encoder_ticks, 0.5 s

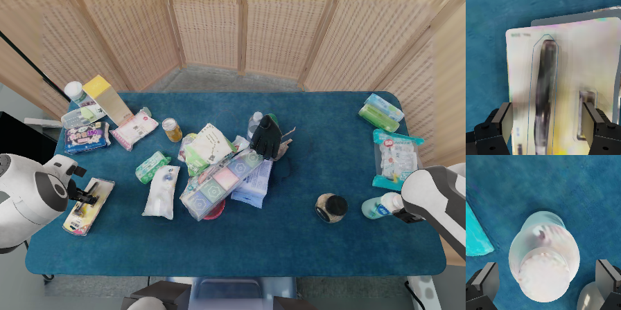R joints -11 -4 -14 -142 -2 138 50, 422 -448 173, 0 0 -100, -88 48 0, 75. L joints 27 13 12 -147 -10 160 18, 344 540 41, 1 -1 -100, -26 -96 0, 54. Camera 244 12 848, 36 5 -93, 12 -99 -1
1922,2001,1884,431,2029,3621,2616,75,2350,2193,2186,376,1935,3864,2253,54

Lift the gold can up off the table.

1934,1898,1899,475,2044,3481,2631,75,2300,2056,2201,390,2031,3718,2204,75
